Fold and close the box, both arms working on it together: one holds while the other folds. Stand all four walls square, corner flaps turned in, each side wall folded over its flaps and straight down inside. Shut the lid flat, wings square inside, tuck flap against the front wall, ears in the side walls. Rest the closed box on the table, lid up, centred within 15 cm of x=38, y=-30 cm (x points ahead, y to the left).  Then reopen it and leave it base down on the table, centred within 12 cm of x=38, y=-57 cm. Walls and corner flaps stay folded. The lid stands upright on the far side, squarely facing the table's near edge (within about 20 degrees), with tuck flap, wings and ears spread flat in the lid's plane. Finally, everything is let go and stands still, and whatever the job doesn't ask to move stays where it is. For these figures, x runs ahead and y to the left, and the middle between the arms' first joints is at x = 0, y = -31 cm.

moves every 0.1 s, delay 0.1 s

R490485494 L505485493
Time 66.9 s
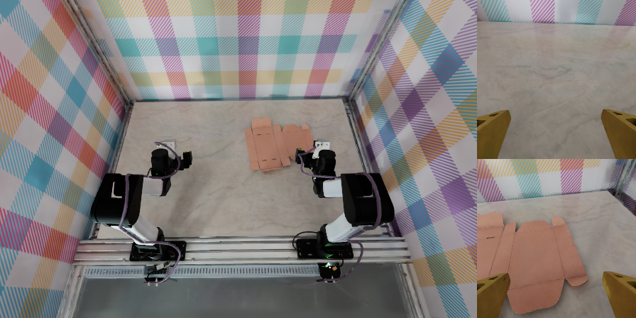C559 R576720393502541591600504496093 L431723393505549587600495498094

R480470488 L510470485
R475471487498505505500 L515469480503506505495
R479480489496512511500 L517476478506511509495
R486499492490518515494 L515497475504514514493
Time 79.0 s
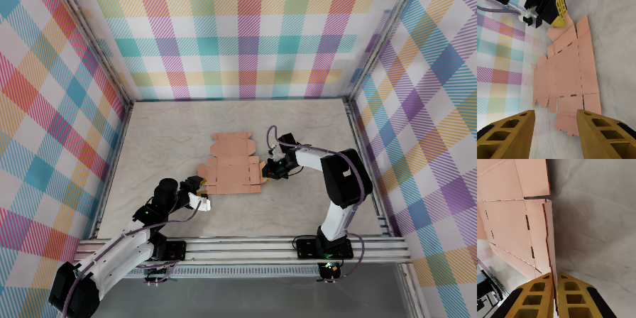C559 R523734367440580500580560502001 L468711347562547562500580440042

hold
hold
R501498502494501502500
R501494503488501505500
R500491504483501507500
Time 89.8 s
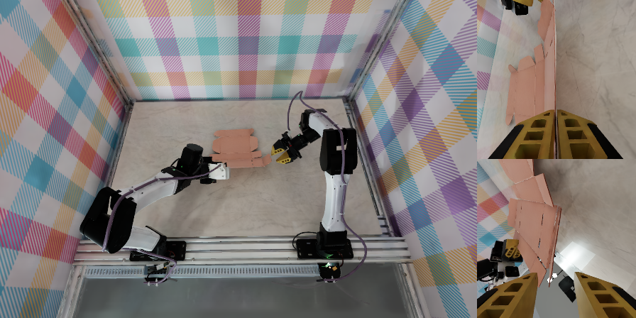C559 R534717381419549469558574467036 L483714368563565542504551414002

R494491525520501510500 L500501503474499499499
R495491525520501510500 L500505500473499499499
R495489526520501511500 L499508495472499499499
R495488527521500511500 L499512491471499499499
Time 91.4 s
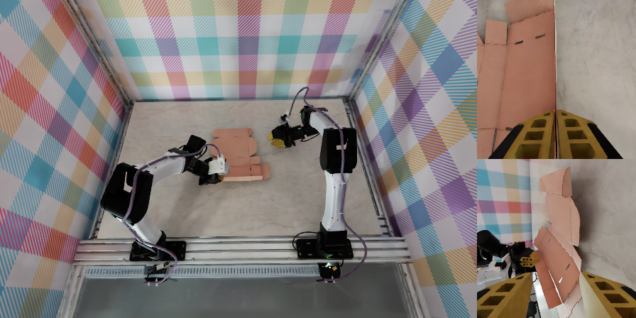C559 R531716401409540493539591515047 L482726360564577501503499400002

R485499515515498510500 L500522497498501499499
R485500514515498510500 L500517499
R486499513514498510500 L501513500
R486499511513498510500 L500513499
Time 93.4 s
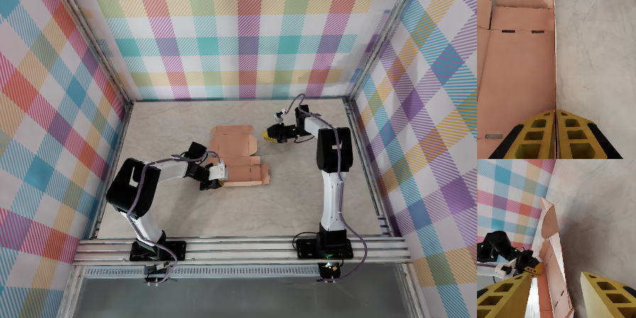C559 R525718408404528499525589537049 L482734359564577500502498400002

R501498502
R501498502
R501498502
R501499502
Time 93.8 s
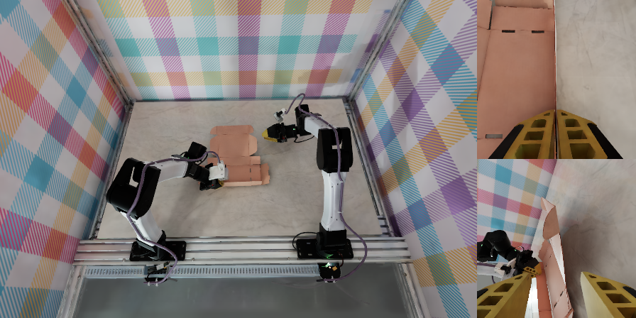C559 R525717409404527499525589539049 L482734359564576500502498400002

hold
hold
hold
hold
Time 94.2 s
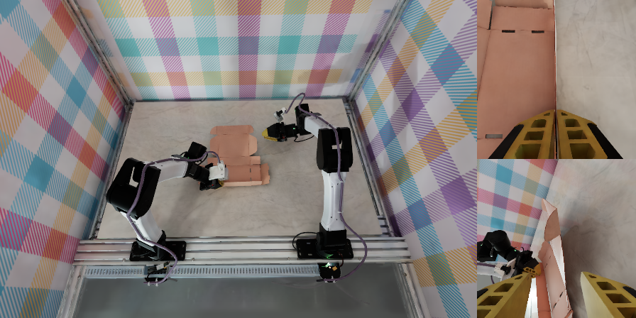C559 R525717409404527499525588540049 L482734359564576500502498400002

R487505498498500501500
R473509498
R461513496497500502500
R454513496497500503500
R454509500499501503500
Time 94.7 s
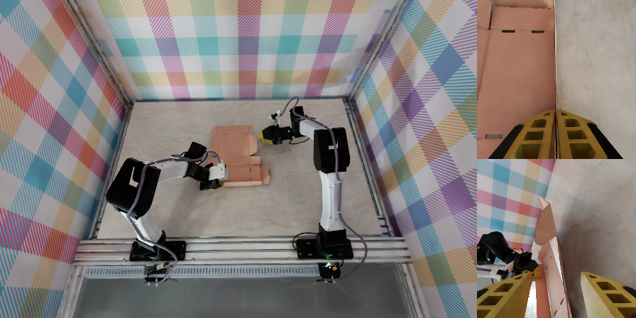C559 R518721407404526497524590536049 L482734359564576500502498400002

R457506505501502503500
R473502505507503503494
R487501502511503502494
R498500499514503501491
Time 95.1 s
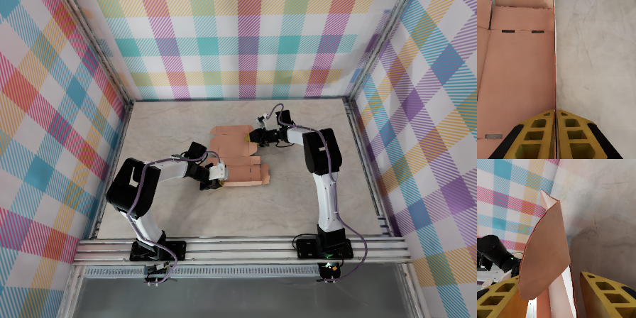C559 R505723405403522494519591536045 L482734359564577500502498400002

R501494499517503501494
R501487496521502502494
R502481494526501502500
R501474493530499503495
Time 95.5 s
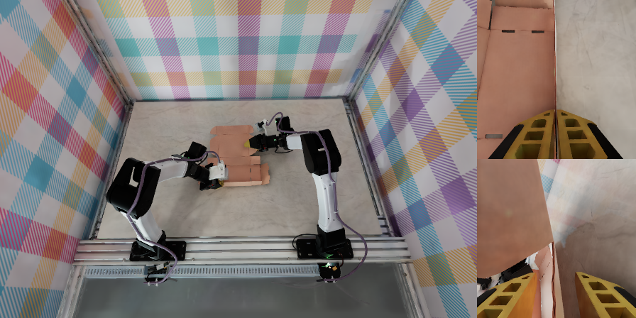C559 R505729401402521496517588543035 L482734359564577500502497400002

R501467495533498503500
R500466494534498503495
R500468491534497504500
R500471489533497503500
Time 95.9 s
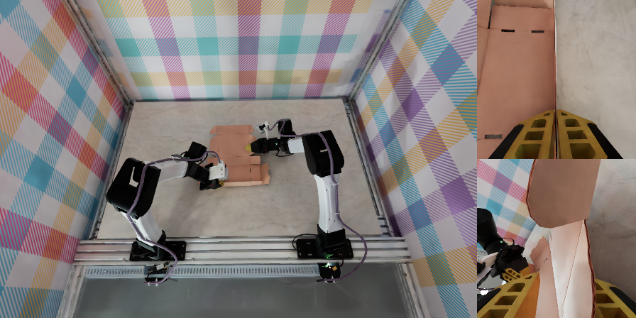C559 R506726398402520497514577562029 L482734359564577500502497400002

R499473488533496503500
R498474487532496503500
R498474486532495503500
R497475485532495503494
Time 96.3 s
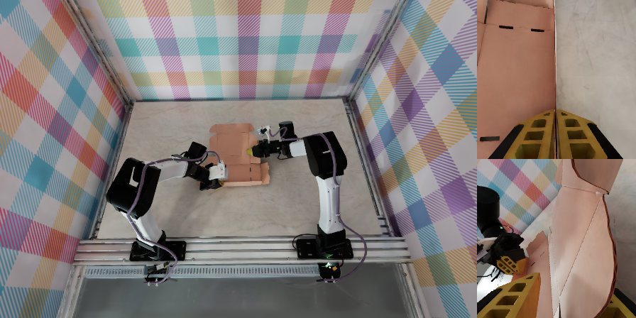C559 R507725394402519497510563577029 L482734359564577499502497400002

R497475484532494503494
R497475488526495503500
R496477489525495503500
R497479488524495503500
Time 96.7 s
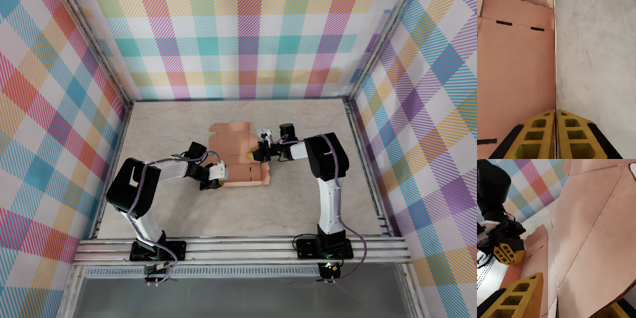C559 R507724391402519497506547588024 L482734359564577499502497400002

R497480486523494503500
R497480486523494503500
R497480486523494503500
R497481484522494503500
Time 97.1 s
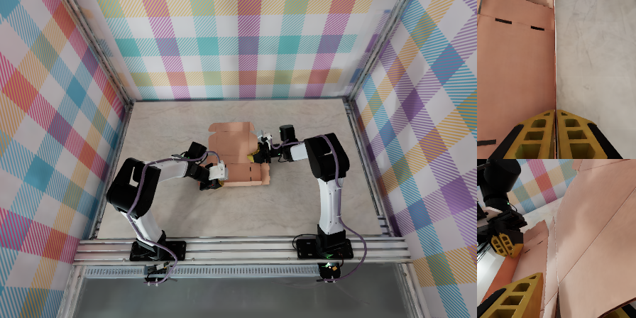C559 R507725389402519496503533595024 L482734359564577499502497400002

R497481486518494503500
R497480489514496503500
R497480491510497502500
R498480492507498502500
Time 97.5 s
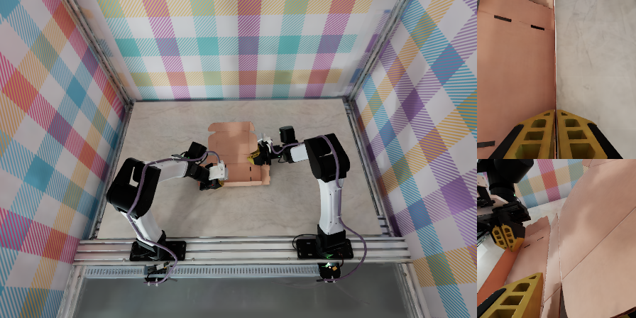C559 R507725387402519495499523597024 L482734359564577499502497400002

R497480493506498502500
R498480493505498502500
R498482494505498502500
R498488496503499501500
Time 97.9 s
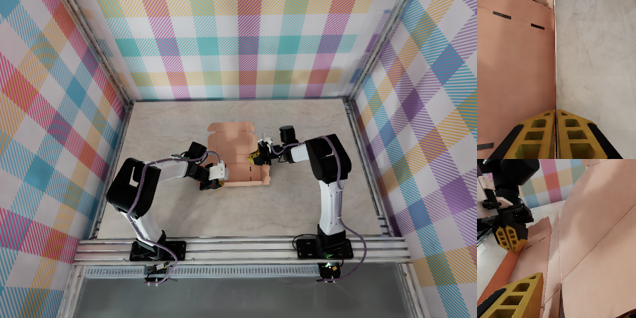C559 R507721386402518494498518598024 L482734359564577499502497400002

R500496498
hold
R500502500
hold
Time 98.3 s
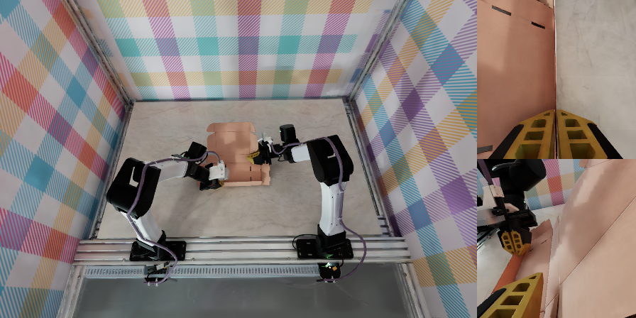C559 R506719385402518494497517598024 L482734359564577499502497400002

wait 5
R501501500495500498491
R503501500491500497491
R504501499487500495491
R504498501486500495495
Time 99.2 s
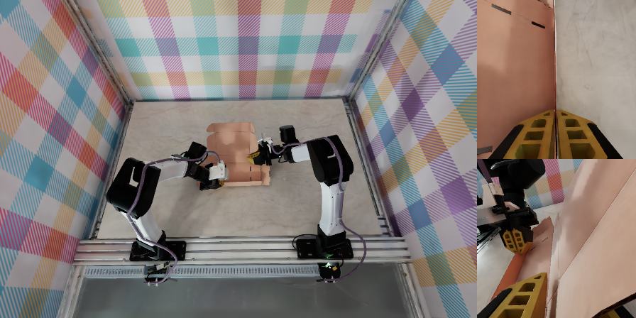C559 R507721384402519492497524597013 L482734359564577499502497400002

R504499501493500496488
R503500501499501497490
R503500502502501498500
R502498503503501499500 L499500498
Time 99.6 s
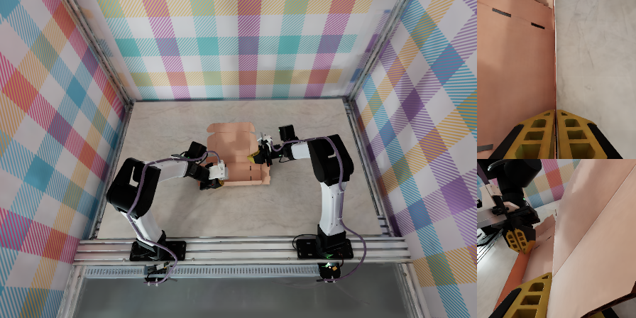C559 R507721384403521491497529596002 L482734359564577500503498400002

R502504503509501499500 L499500498
R503509502516501499500 L499500498
R502514502519501499499 L500500498
R502516502518501499499
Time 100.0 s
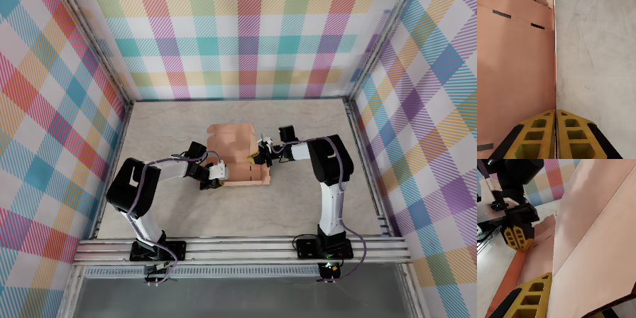C559 R507722383403522492497522597002 L482734359564577500503497400002

R502514503515501499499
R502515503512501499499
R502516503510501499499
R502518503509502499499
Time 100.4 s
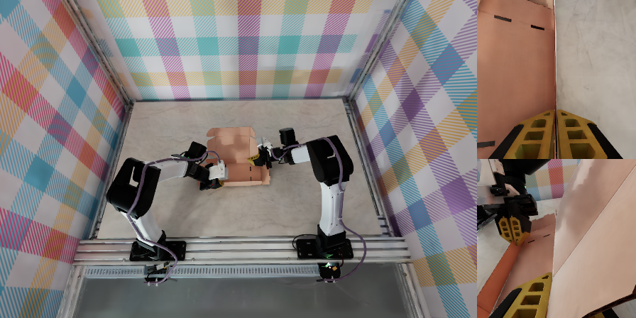C559 R507724383403522495497509600002 L482734359564577499503497400002

R502519503508502499499
R502521503506502499499
R502520504504501498499
R503520504
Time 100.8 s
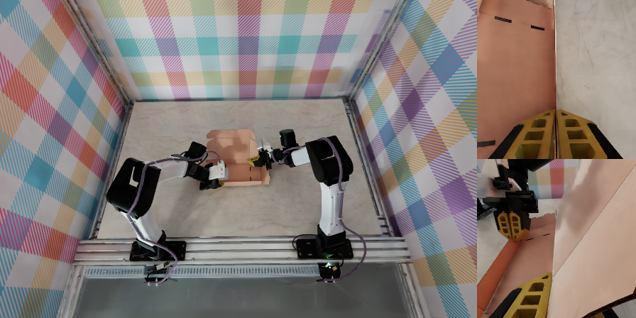C559 R507725383402522497497501600002 L482734359564577500502498400002

R503518503
R503517503
R503518503
R503518503498502498499
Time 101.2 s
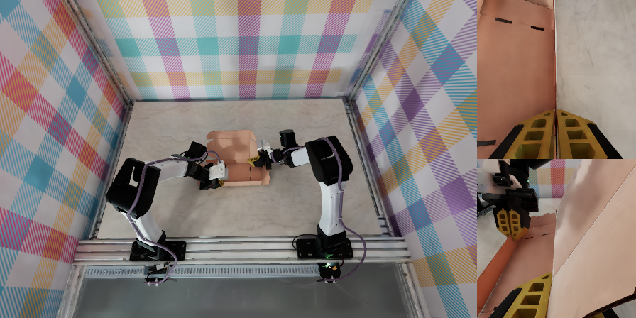C559 R507725383402522497496498600002 L482734359564577500503498400002

R503515503498502498499
R502510502
R501504502
R500502502
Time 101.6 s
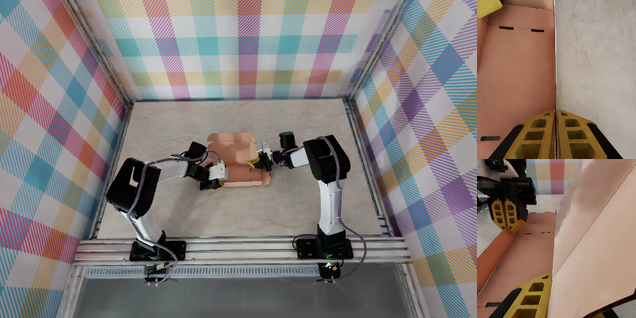C559 R507729383403523497497499600002 L482733358565576499502496400002

R500501502
R500501502
R500501502
R500501502
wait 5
R500501502499500500499
R500502502498500500499
R500504502497500500499
R500505500496500500499
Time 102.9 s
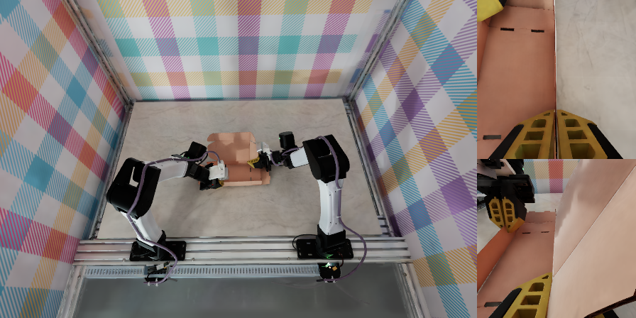C559 R507730384403523498498500600002 L482734359564577500502498400002

R501504499497500499514
R501502497498499498508
R502500496499499498509
R501498495501498498500 L501500497
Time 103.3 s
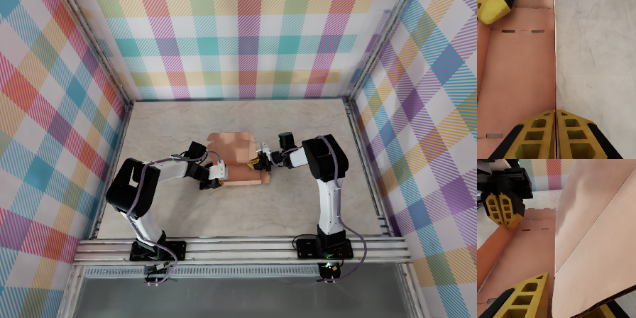C559 R508732384403525498499503600011 L481734359563578501503499400002

R507498494502498493509 L502500497
R513498493502498488507 L502500497
R517496493502498485511 L502500497
R519489493504498484507 L502500497
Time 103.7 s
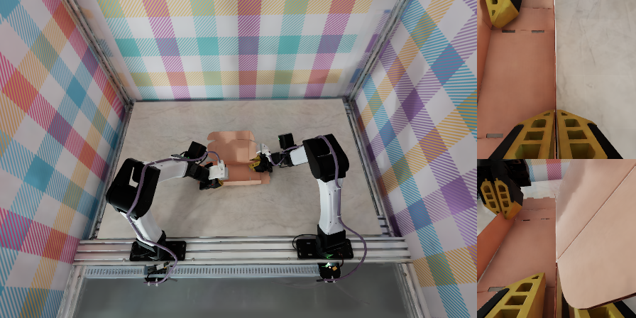C559 R509736383406533497499505600021 L481734359563578501503499400002

R520487493504498483507 L501500497
R519486493504497483500 L501500497
R517486493504497483506 L501500497
R516486492504497483500 L501500497
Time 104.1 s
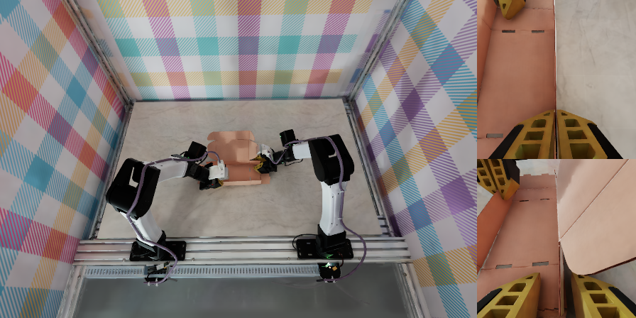C559 R515737383414550498500504600030 L481734359563577501503499400002

R511487488503497490500 L501500498
R506486485503497497500 L500500498
R501485483503497503500
R499485479502497506500
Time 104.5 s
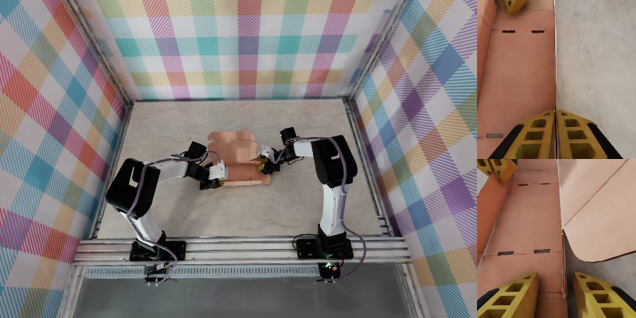C559 R518737381420560498499503600033 L482733359564577500502498400002

R493485478502498510500
R487485478502498513500 L499501504
R483485479501498514500 L500500506
R480485481499497514500 L500500507
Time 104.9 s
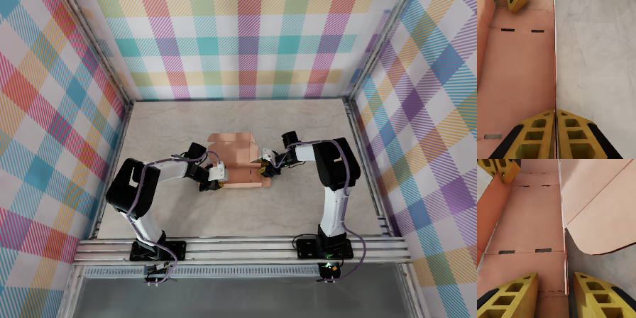C559 R518737377417556501501500600033 L482734357565576497501495400002

R480485484499496513500 L500500507
R482485486499496511500 L500500507
R487486488499497510500 L500500506
R491487490500497509500 L500500504
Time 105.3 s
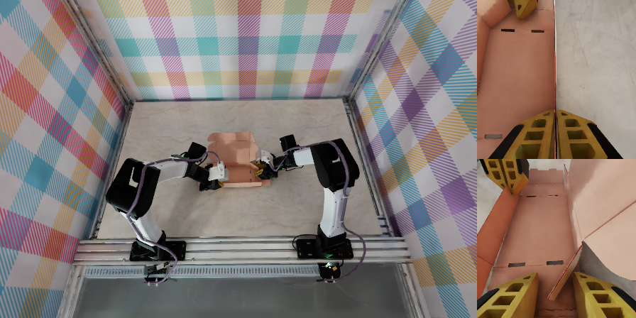C559 R515737376415553500501501600033 L482734358564577499502497400002

R507484487500496503500 L500500502
R521480483500496497500
R525479481500496496500
R530476475501499494500
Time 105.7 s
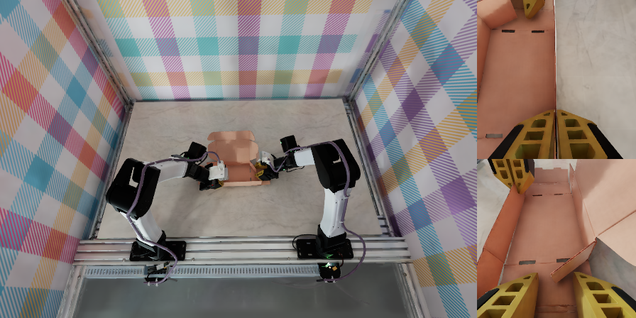C559 R517736374416554499500503600033 L482734359564577500502498400002

R530476469502502492500
R523481469502501494500
R511487466501503497500
R502493466501505500500
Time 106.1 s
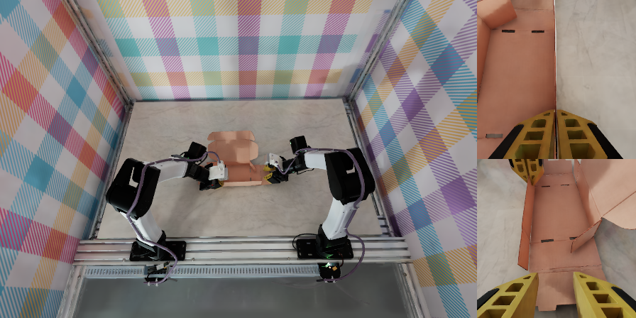C559 R525731368421561502504501600033 L482734359564577500502498400002

R493498472500504501500
R483494490504502503500
R477492504506500504500
R477495504505500504500
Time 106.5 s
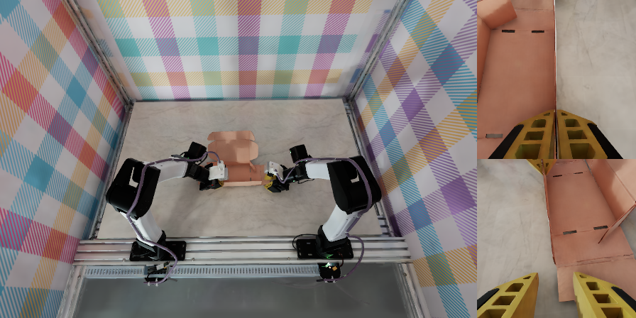C559 R525734360423564503508504600033 L482734359564577500502498400002

R483497507503499506500
R489499511502498507500
R492497516502497508500
R491490521504495510500
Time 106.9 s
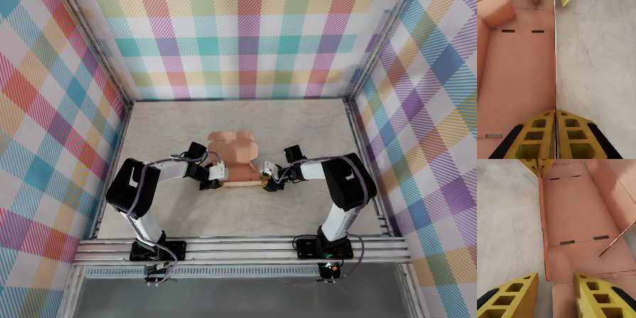C559 R521736361423564503508505600033 L482734359564577500502498400002

R485484523505493514500
R481485518505491516500
R478486510504490517500
R477484505504490517500
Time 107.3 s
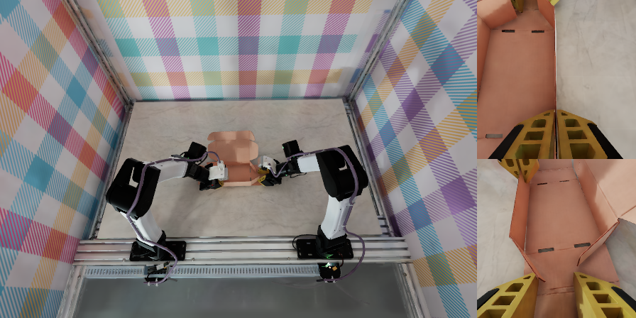C559 R518737369419559502506505600033 L482734359564577500502498400002

R480485501504492515500
R483486500504493513500
R486486498503494511500
R488486497503494509500
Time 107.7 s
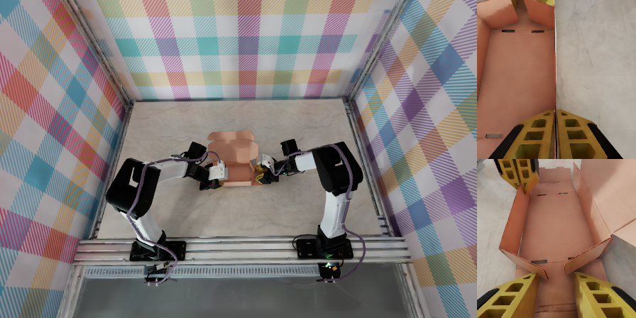C559 R515737371415553501503503600033 L482734359564577500502498400002

R501479498502495507505
R512472499502495505505
R522465500502495503507
R529460499502495502500
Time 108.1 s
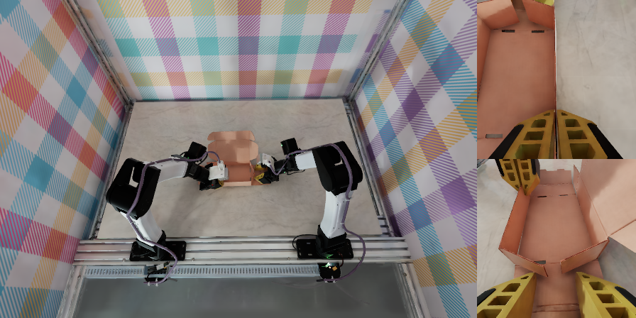C559 R517736372415553500501503600039 L482734359564577500502498400002

R519461495503495504500
R507468491502494505500
R498476487501494506500
R495479490501495506500
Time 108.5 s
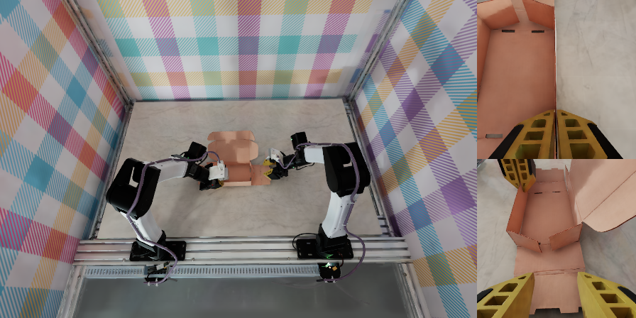C559 R525731374417556500502503600042 L482734359564577500502498400002

R494478493503495507500
R494477495503496507500
R494478497504496507500
R495482499503498506500
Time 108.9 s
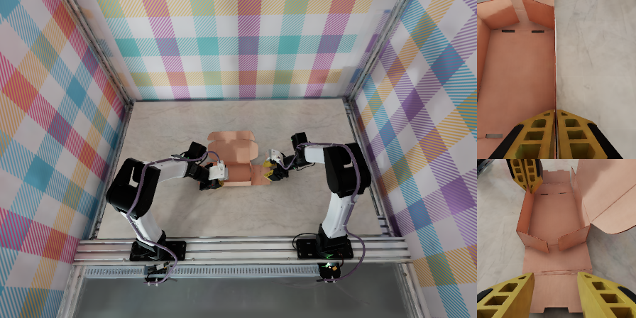C559 R524729372416554498499502600042 L482734359564577500502498400002

R496490499502498504500
R498497498
hold
hold
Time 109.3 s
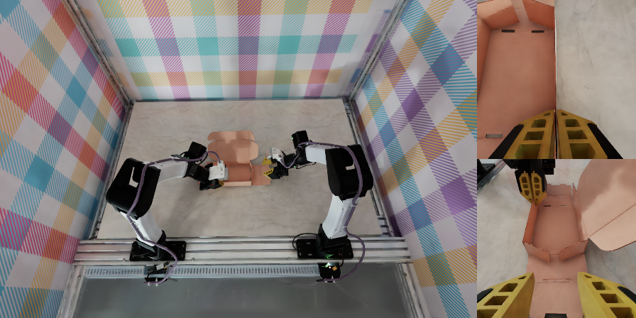C559 R523726372414550498497500600042 L482734359564577500502498400002

R500502500
R500502500
R500502500
R500502500
R500502500
R500502501
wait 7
R494507500
R487513500
R483518499499501499500
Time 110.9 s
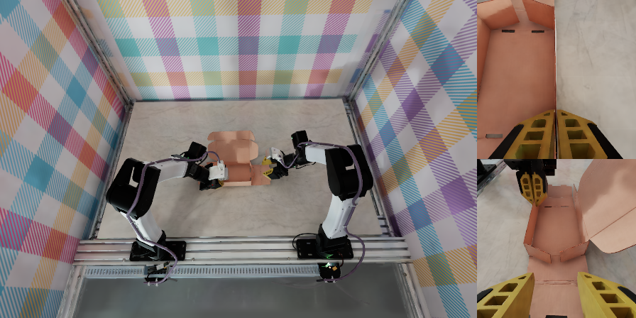C559 R522725371413550497496500600042 L482734359564577500502498400002

R484523499498502499500
R490524499497504498500
R492522500497504499500
R493518500498504500500
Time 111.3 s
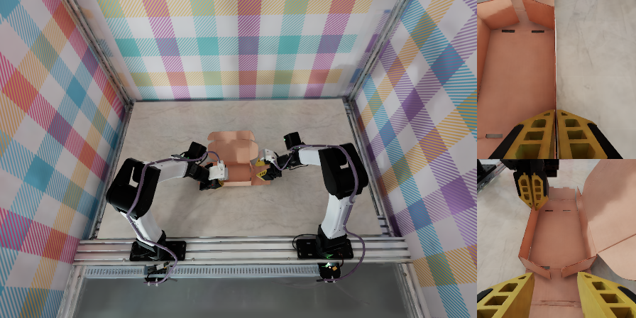C559 R516728371413549496496500600042 L482734359564577500502498400002

R493517500498503501500
R497516498498503500500
R497515498498502500500
R496514497498502501500
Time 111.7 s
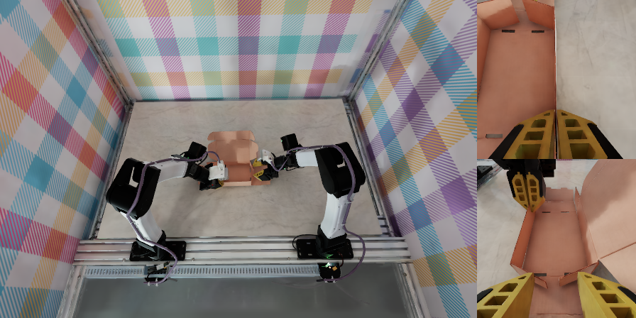C559 R514729372412548497497499600042 L482734359564577500502498400002

R494515497
R494515496498502501500
R497514496
R500512496
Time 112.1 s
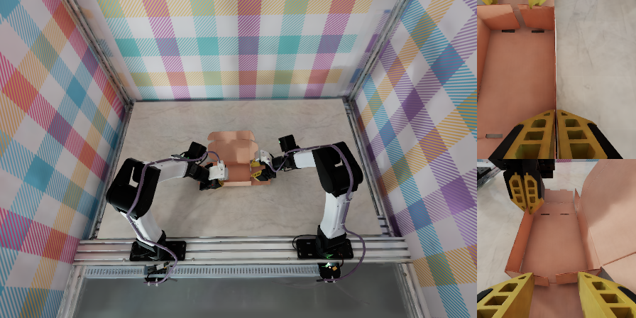C559 R511730372411546498497499600042 L482734359564577500502498400002

R502512497
R503512496
R503512495
R503512495497501499500
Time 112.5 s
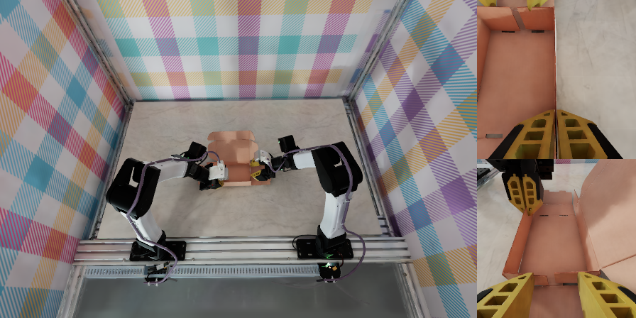C559 R511730372411546498498499600042 L482734359564577500502498400002

R503511496
R502506499
R501502500
hold
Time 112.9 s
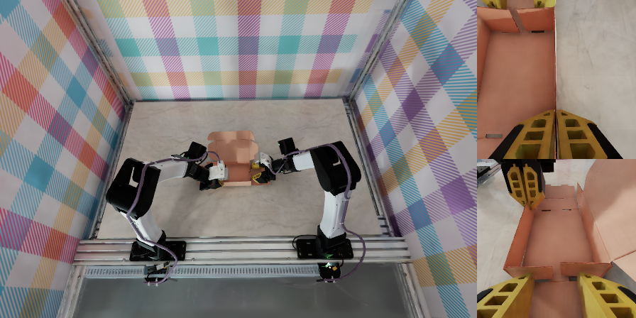C559 R511733371411546498498501600042 L482734359564577500502498400002

hold
R512493501500500498500
R523487501500500495500
R531480500500500493505
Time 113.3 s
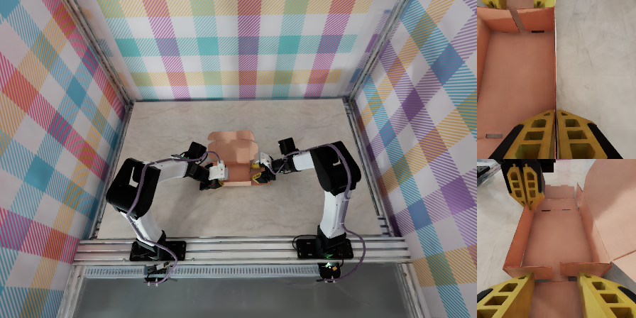C559 R513734370412547497498503600042 L482734359564577500502498400002

R535470502502499492505
R523469503505498494500
R512476500504497496500
R505486496502497497500
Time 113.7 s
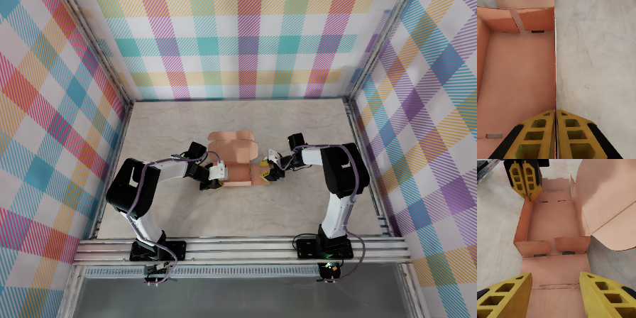C559 R521730372414552499500502600047 L482734359564577500502498400002

R502488497501498498500
R501487501503498499500
R501486502503499500500
R500486503503499500500
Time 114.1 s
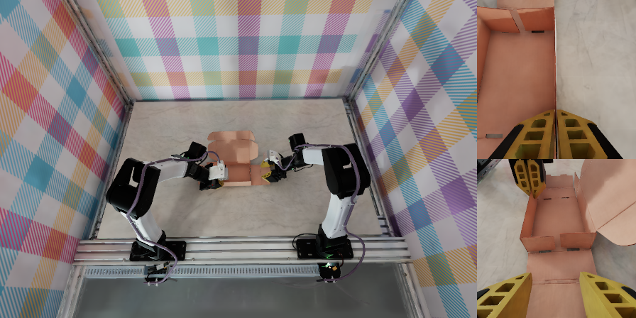C559 R522730371416553497499504600047 L482734359564577500502498400002

R500489502
R500494502
hold
hold
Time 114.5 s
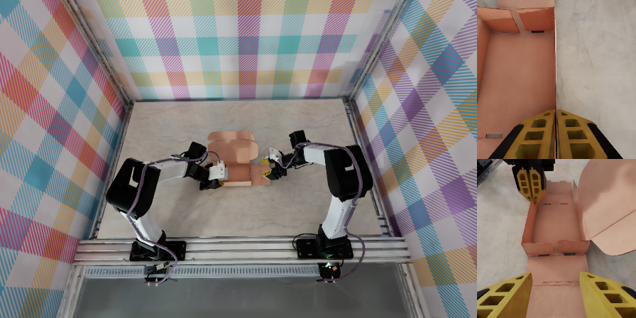C559 R522726371415553498498501600047 L482734359564577500502498400002

hold
hold
hold
R502500500495507501500
R504499500490513502500 L500500500500500499499
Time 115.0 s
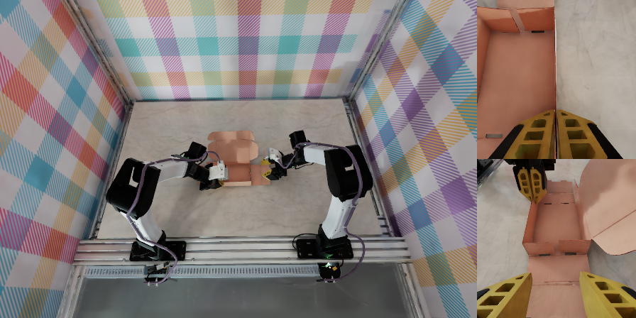C559 R522726371416553497498502600047 L482734359564577500502498400002

R506499499486519503500 L500499500
R508499500484522504500 L499499500500500498499
R509498503484524504500 L499500500500500497499
R509498506484525504500
